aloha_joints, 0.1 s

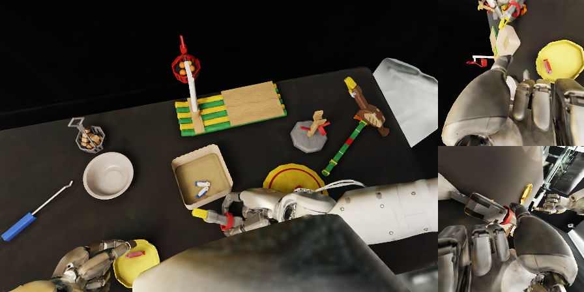R joints 90 -45 -38 113 -55 -28 -20, 310 -15 43, -24 65 -72, -90 12 41, 40, tips -57 -65 201, -55 -117 202, -28 -75 100, -8 -78 94, 10 -86 82. L joints 151 -66 -100 134 11 -34 0, 293 212 108, 23 -82 -52, 19 56 -80, 43, tips -50 70 197, -49 123 197, -26 77 97, -6 80 93, 13 86 84. Camera 180 34 788, 41 -8 -91, -20 -98 0
[2.642, -1.156, -1.752, 2.336, 0.184, -0.595, 0.002, 0.43, -0.050, 0.070, 0.197, -0.049, 0.123, 0.197, -0.026, 0.077, 0.097, -0.006, 0.080, 0.093, 0.013, 0.086, 0.084, 1.566, -0.790, -0.655, 1.976, -0.967, -0.483, -0.342, 0.43, -0.057, -0.065, 0.201, -0.055, -0.117, 0.202, -0.028, -0.075, 0.100, -0.008, -0.078, 0.094, 0.010, -0.086, 0.082]

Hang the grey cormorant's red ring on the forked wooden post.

[2.642, -1.156, -1.752, 2.336, 0.184, -0.595, 0.002, 0.45, -0.050, 0.070, 0.197, -0.048, 0.122, 0.197, -0.026, 0.077, 0.097, -0.006, 0.080, 0.093, 0.013, 0.086, 0.084, 1.566, -0.790, -0.655, 1.976, -0.967, -0.483, -0.342, 0.00, -0.057, -0.065, 0.201, -0.055, -0.117, 0.202, -0.028, -0.075, 0.100, -0.008, -0.078, 0.094, 0.010, -0.086, 0.082]
